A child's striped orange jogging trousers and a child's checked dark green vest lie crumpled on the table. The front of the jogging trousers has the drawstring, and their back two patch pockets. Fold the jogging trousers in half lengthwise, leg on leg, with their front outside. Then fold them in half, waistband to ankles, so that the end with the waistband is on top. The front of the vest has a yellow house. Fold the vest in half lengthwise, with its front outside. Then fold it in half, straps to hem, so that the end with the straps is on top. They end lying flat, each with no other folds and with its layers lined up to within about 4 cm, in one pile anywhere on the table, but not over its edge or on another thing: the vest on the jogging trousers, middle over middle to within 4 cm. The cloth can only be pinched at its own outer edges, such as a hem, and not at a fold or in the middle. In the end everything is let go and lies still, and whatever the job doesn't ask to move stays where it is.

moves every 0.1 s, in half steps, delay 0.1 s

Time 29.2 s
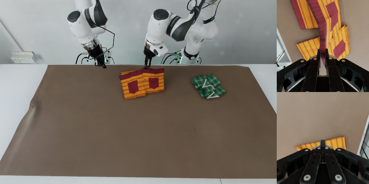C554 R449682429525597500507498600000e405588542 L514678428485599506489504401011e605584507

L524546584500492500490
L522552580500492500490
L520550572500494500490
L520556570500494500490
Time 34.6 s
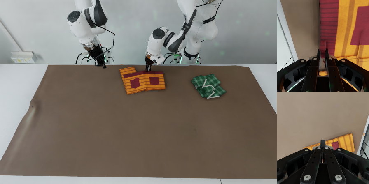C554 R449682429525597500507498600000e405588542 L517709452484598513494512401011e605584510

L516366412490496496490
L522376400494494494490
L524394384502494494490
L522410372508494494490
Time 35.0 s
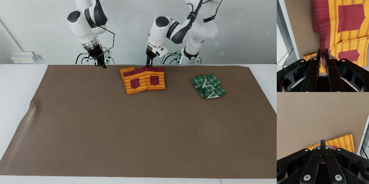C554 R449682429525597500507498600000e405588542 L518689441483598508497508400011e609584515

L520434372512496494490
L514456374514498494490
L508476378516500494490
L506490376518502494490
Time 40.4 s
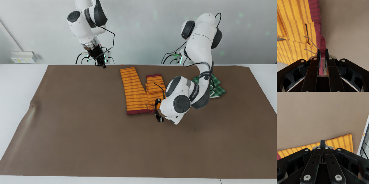C554 R449682429525597500507498600000e405588542 L526706363481590539509541409011e589630443

R500500500502500500540 L498516500498500498529
R500500500502500500539 L498516500498500498529
R500500500502500500527 L490506502498500500517
R500500500500500500515 L490490504498500502505
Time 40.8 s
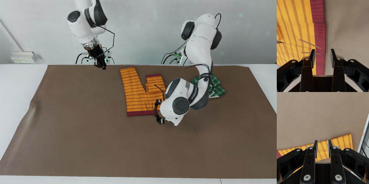C554 R449682429525597500507498600036e405588542 L527710362482590539509541409040e589631442

L492482504
L498480504
L502482504
L504486506
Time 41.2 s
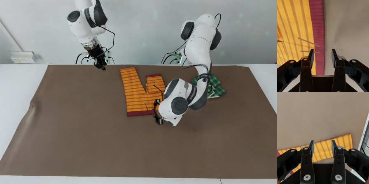C554 R449682429525597500507498600040e405588542 L525709362481591538509540409041e589630443

L504492506
L504498508
L504502508
L504504504
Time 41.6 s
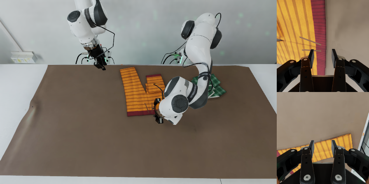C554 R449682429525597500507498600040e405588542 L526708363482591538508540409041e589629443

hold
hold
R500502498 L504470492
R500502496 L506440488
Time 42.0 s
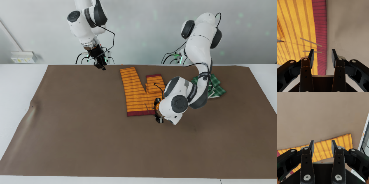C554 R449682429525597500507498600040e405588542 L526708363482591538509540409041e589629443

R500502494 L508412484
R502502494 L506418486
R514504468500498500500 L514440488498498500500
R526508440 L520466492496496500500
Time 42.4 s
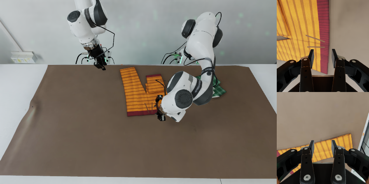C554 R449681429525597500507498600040e405587541 L528697361482591537508539408041e590627444

R540512414500496500500 L530480498494496500500
R540518420 L526488502
R548526412504494500500 L530492506494500502500
R552528406504492500500 L532496510492502502500
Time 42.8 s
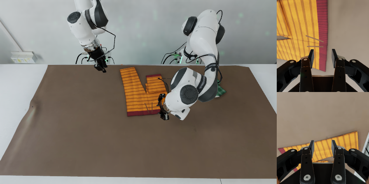C554 R452681420524597499507499600040e407585533 L531694360481592534511536407041e592623446

R558526398502492500500 L534500510490502502500
R552524412502492498500 L528500512492502502500
R554524410502492498500 L530498512492502502500
R554524406502492498500 L530498512492502502500
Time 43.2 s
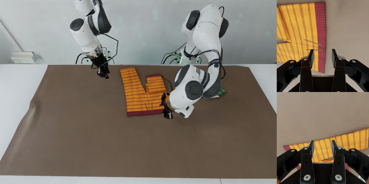C554 R457682408524597500504499600040e411582518 L536694360481594529511531406041e595615450

R558524400500492498500 L534500510490502502500
R552524414500492498500 L528500508492502502500
R554526412502492498500 L528498508490502502500
R554528408500492500500 L528496508490502502500
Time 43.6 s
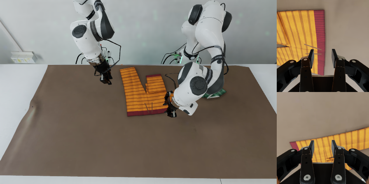C554 R462683398524597501503499600040e414582508 L541694361481595525511528405041e597610454

R558526398500492500500 L530496508488502502500
R550526412500492500500 L524496508490502502500
R550530410500492500500 L526496508490502502500
R550530408500492502500 L526496506490502502500
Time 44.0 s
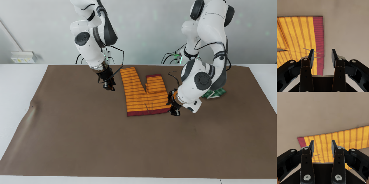C554 R468684386525597501501499600040e417584495 L546694362481596520511522403041e600605459

R552530404500492502500 L528496504488502504500
R546528416502492502500 L522496504490502504500
R544528422502492502500 L520494504492502504500
R538528432504494502500 L514494504492502504500
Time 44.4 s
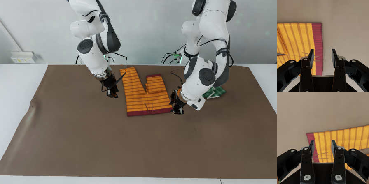C554 R473686375525597500499500600040e420588485 L550694363480597516511518402041e602602463

R536524442504494502500 L510494500492502504500
R532522450504494502500 L506494500494502504500
R530522458504496502500 L504492500494502504500
R526522464 L502492498
